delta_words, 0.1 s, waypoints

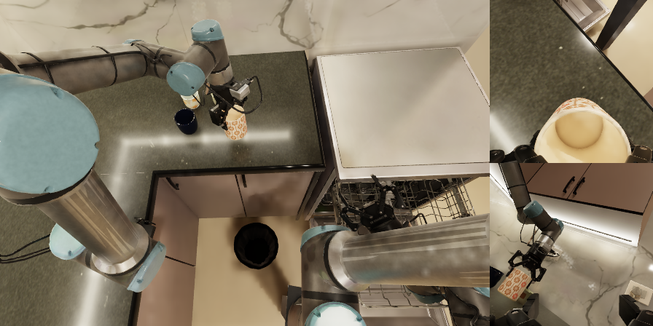R 241 643 249, -50 -29 81, 81 -48 33, 88. L -90 711 514, 10 98 -16, -64 -6 -77, 80. Camera 1662, -6 89 44, 100 7 0

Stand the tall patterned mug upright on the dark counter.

R right 0 tipaway 0 L left 57 up 7 away 38 tipaway 9 ccw 10 tipleft 7 close 41
